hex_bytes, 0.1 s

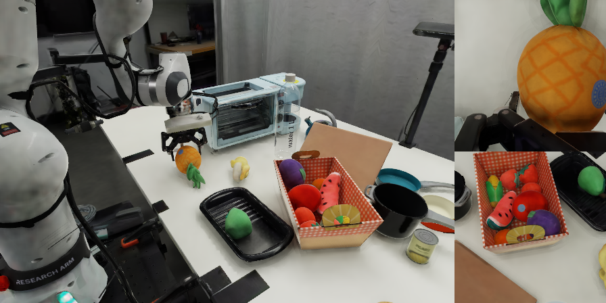R -160 472 795, 0 100 0, -95 0 -32, 88. Camera 512, -2 50 87, 100 4 0

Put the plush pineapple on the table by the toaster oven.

80280270C800800800001
